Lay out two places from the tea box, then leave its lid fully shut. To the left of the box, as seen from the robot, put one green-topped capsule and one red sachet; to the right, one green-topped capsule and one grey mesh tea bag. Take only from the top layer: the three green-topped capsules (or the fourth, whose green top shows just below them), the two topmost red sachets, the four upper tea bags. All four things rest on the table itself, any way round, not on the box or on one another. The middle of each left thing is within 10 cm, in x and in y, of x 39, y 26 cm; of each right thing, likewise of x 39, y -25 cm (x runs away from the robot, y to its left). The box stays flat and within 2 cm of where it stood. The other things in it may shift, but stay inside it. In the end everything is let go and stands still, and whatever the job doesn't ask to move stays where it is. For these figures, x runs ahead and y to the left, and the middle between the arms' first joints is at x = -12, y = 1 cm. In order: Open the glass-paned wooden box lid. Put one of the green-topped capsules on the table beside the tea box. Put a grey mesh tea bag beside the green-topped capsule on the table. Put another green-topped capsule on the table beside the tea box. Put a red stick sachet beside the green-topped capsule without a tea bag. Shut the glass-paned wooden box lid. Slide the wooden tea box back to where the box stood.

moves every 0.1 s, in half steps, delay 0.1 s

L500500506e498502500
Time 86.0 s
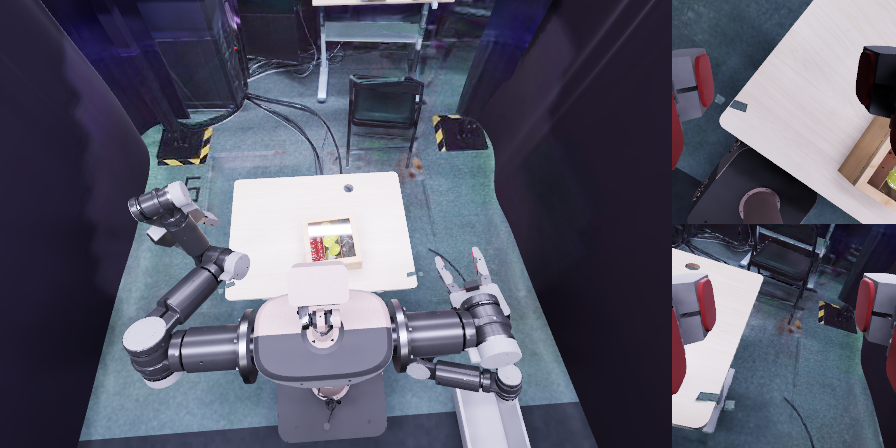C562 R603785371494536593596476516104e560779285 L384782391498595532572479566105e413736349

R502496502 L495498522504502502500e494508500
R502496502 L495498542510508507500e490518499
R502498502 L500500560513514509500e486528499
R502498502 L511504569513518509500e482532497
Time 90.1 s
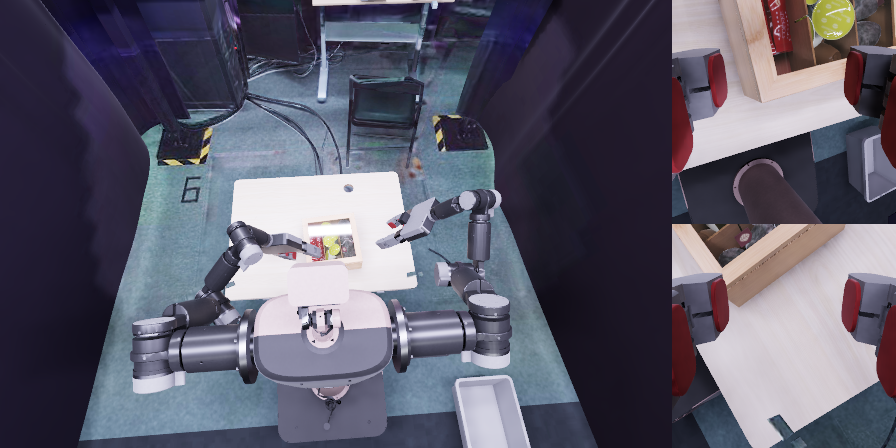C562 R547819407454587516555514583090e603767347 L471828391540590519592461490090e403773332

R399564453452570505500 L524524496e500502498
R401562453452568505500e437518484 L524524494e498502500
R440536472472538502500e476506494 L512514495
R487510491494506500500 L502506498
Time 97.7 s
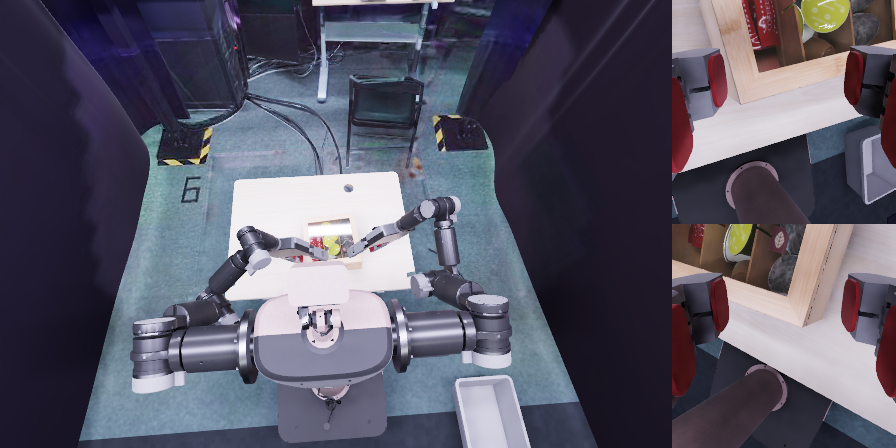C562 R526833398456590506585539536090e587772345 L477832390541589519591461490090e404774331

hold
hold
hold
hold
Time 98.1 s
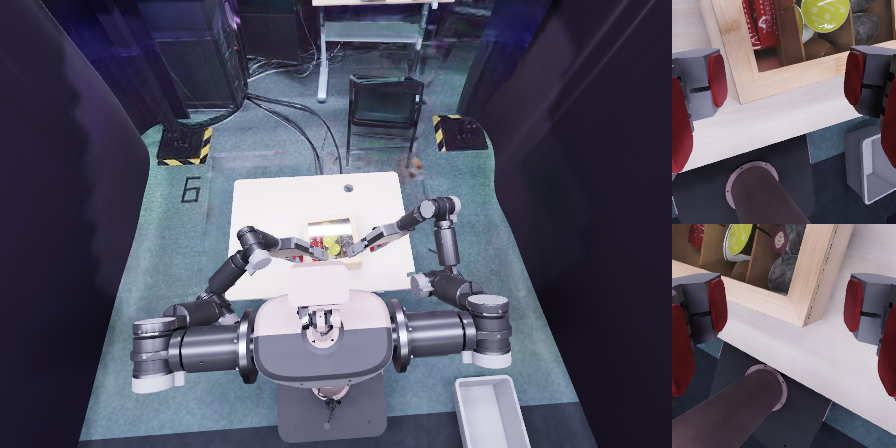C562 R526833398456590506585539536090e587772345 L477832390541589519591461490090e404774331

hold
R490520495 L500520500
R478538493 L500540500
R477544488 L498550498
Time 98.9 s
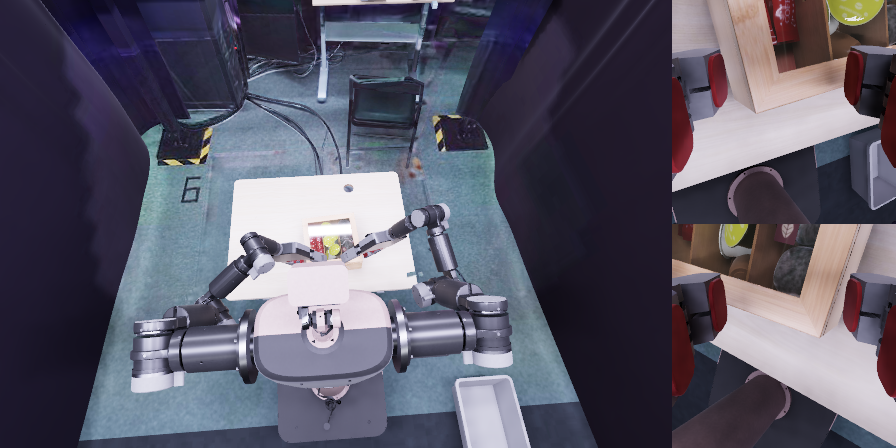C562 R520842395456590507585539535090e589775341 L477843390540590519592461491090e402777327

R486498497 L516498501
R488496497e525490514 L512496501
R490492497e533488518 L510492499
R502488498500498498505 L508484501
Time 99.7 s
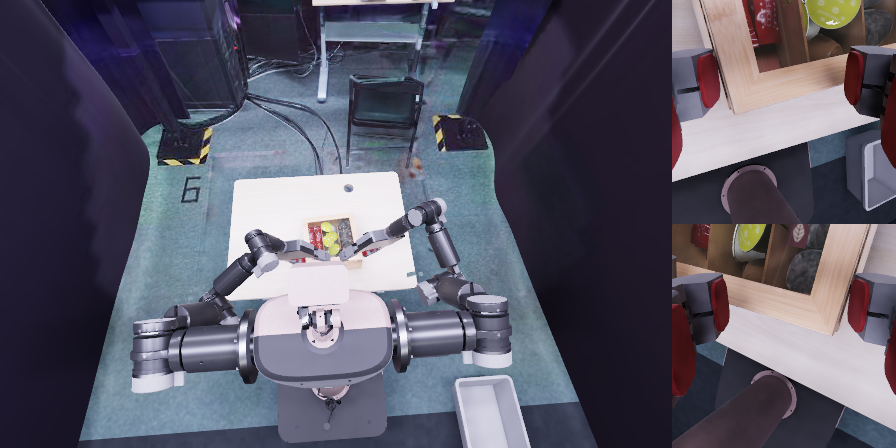C562 R518837395457590508587539530088e592772345 L480838390539590520592461494092e406775329

R498462524487538517506 L500458524491462479500
R500460528482540525500 L494460528488460471506
R504460530478540529500 L488460529488460465500
R508456535476538530507 L482456531486462465500e473518480
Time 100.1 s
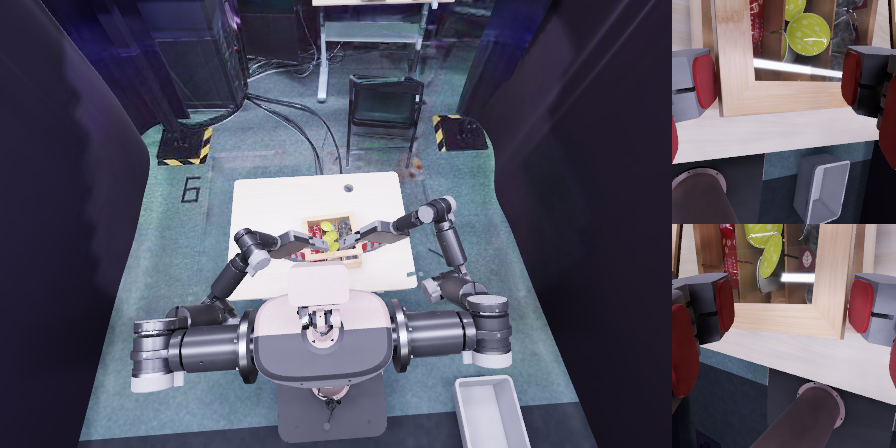C562 R517828401447584512585553503088e596772345 L480829396548584526582447520089e407777327

R512452535476534530500 L478454529484466465500e473510490
R506440536487518521500 L484440535492482475500
R497432538497502512500 L492434538499496488500
R493428550 L493426550
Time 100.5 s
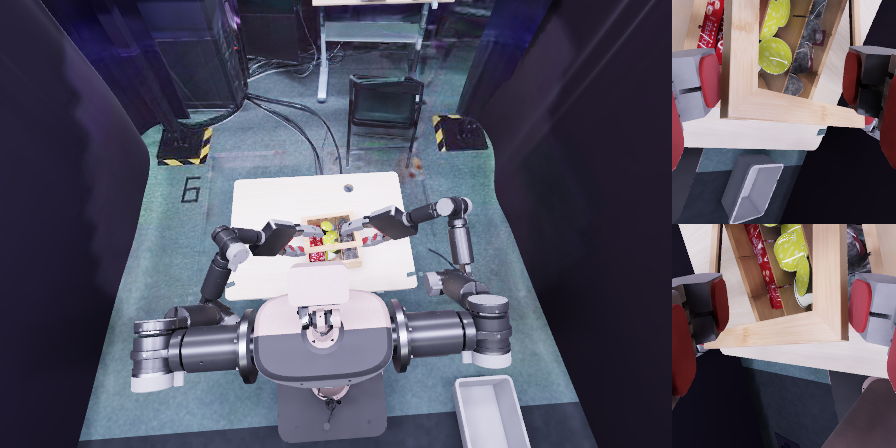C562 R518817408435575512572566479089e598769346 L477817402559575529564434539091e403777326

R492426558 L492424560
R492430568 L489428569
R489436571 L489438573e480426563
R489442575512500501500 L489442579514500501500e479448541
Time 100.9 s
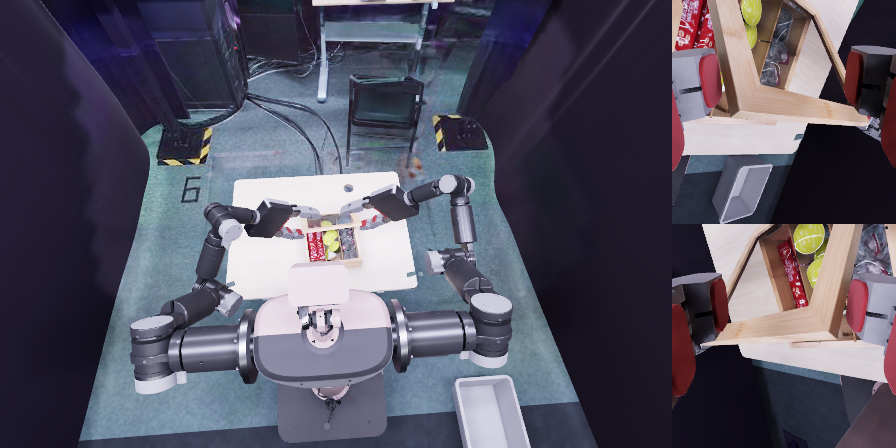C562 R516803420434574512571567479090e597756357 L475803415560574529563433539091e402766338

R489452575524500504500 L485452577526500504500
R487462577530500504500 L487466577530500506500
R489472579530500504500 L489472579530500506500
R489484573528500504500 L489486575528500504500
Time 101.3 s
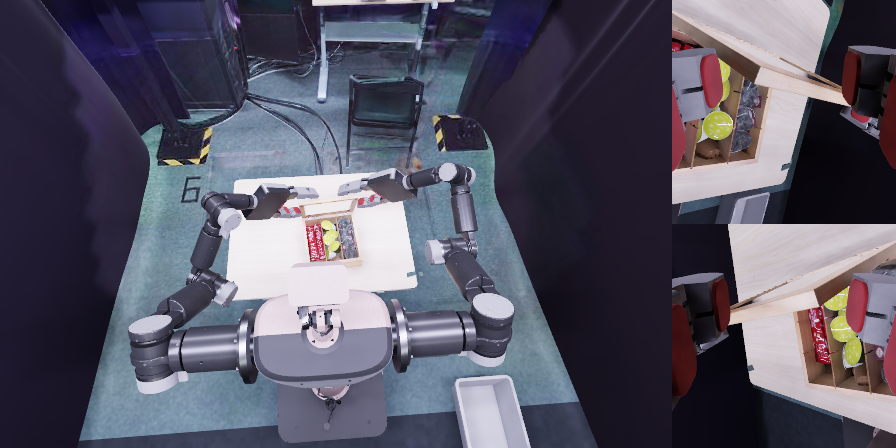C562 R514792440432568527570572495089e595749361 L473792434559568545565428524090e398761342

R492494568528500504500e485518491 L489494569528500504500
R490502557526500504500e483526487 L490502557526500504500
R489506547522500505505 L491508547522500503500
R503512480527476490500 L493514482523524518500
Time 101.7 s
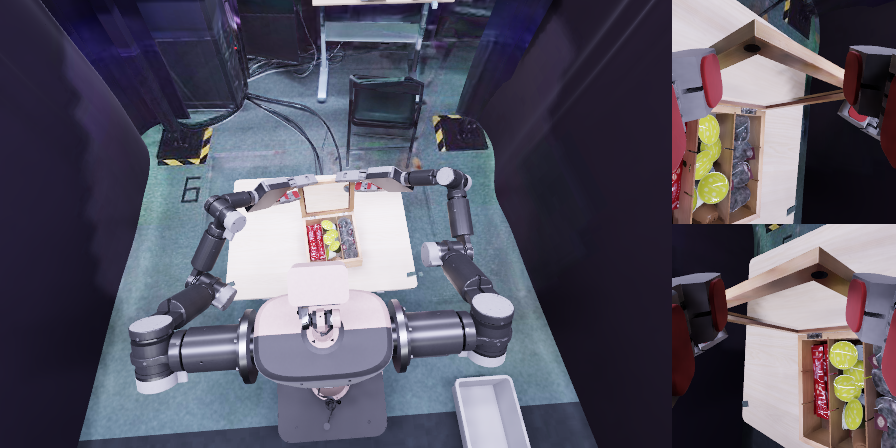C562 R512791454430559540568573509089e594752359 L471791448557559557566426510091e395763340

R516512417534452476500 L493516417526548534500
R518522411536446472500 L496524408528554538500
R515532419536446472500 L500532414528556538500
R509548428536444472500 L509548428528556538500
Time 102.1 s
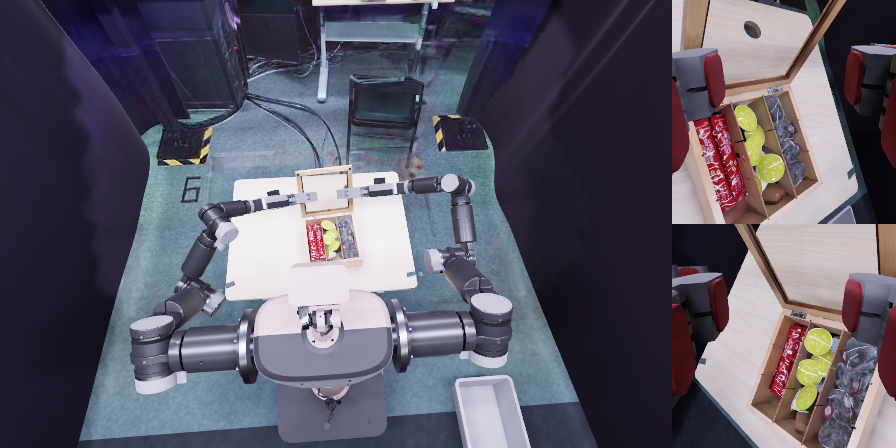C562 R513794438428563530568555548090e597757356 L470795432561563548579445472091e388766338

R504562438536444470500 L516562441528556538500
R499570448536446470500 L519570449526556538500
R495576450538444470500 L521576453528556538500
R495574452536444472500 L523574455528556538500
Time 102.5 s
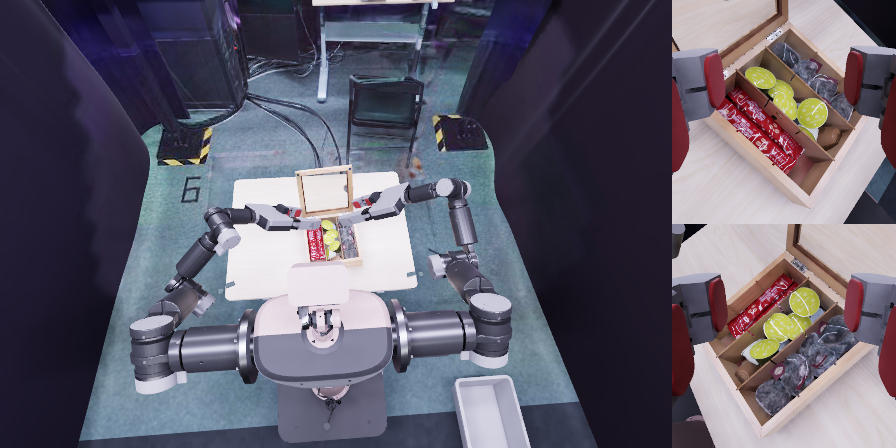C562 R513807425432571519547522586089e599759355 L474809419560571536569478431091e382764339

R495576450536442470500 L523576453527558540500
R497576450538442470500e485524487 L525574454527558540500
R495576450538444470500e485532481 L525576454528556538500
R494542472519470485500 L516542473517532521500e530514494
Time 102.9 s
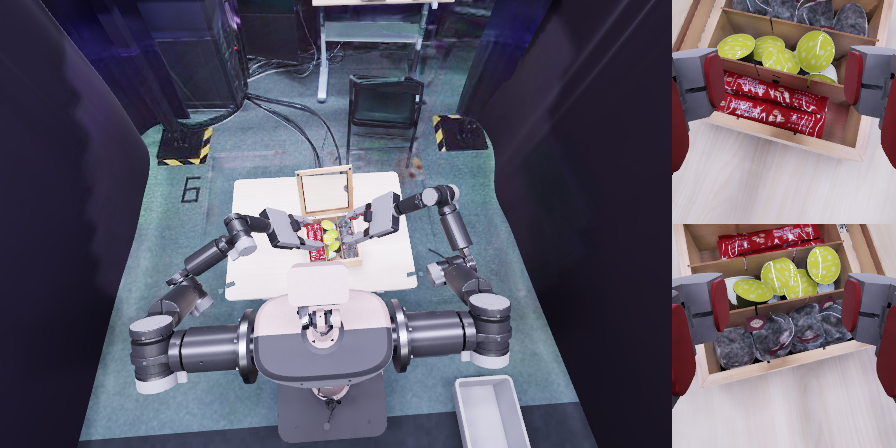C562 R514824415444581515507487599089e599762353 L478826410551581528534511407091e385762342

R497512492504492496500 L505510492504508506500e521516491
R500500500
hold
hold
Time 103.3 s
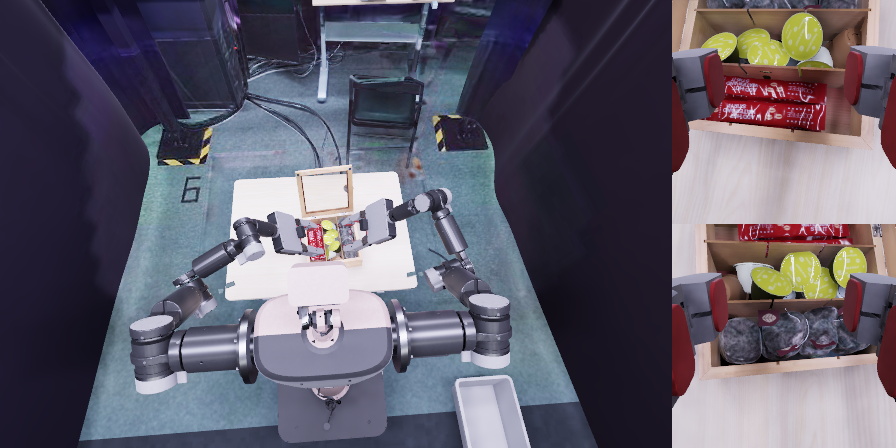C562 R512828411445583513497482598089e597764352 L480829408548583528524518405091e388763341

hold
hold
hold
hold
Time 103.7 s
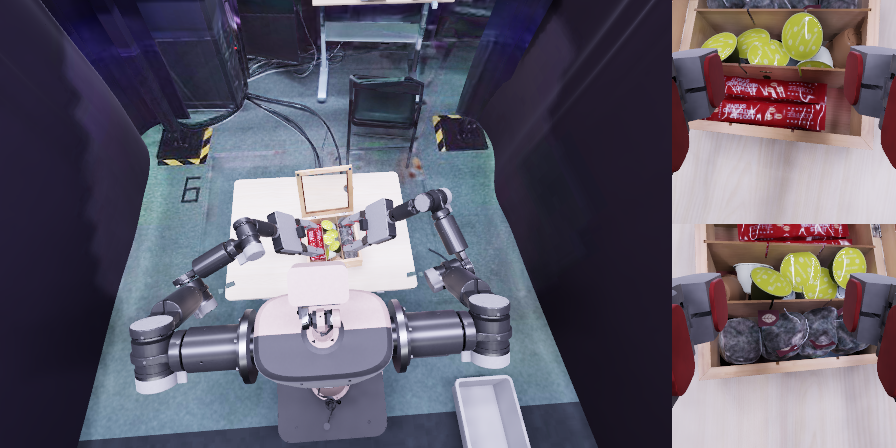C562 R512828411445583513497482598090e597764352 L480829408548583528524518405091e388763341

hold
hold
hold
hold
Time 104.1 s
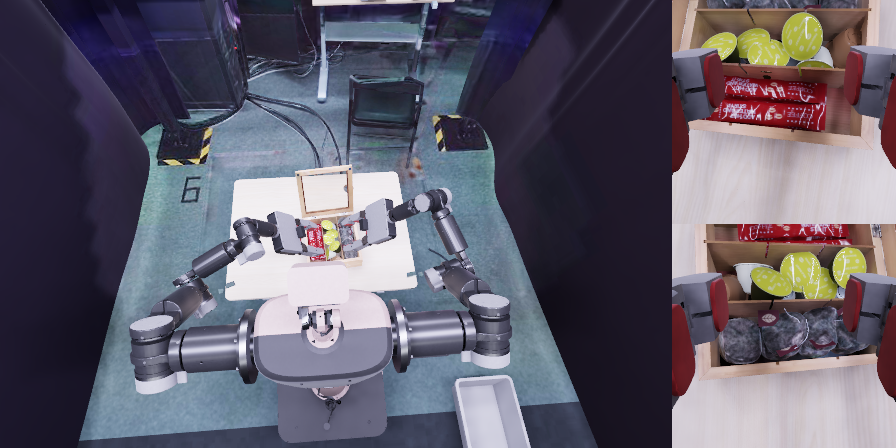C562 R512828411445583513497482598089e597764352 L480829408548583528524518405091e388763341

hold
hold
hold
hold
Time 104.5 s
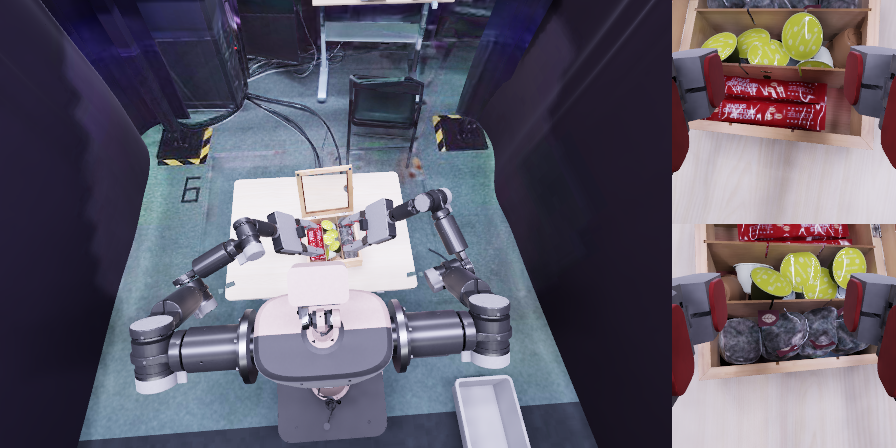C562 R512828411445583513497482598090e597764352 L480829408548583528524518405091e388763341

hold
hold
hold
hold
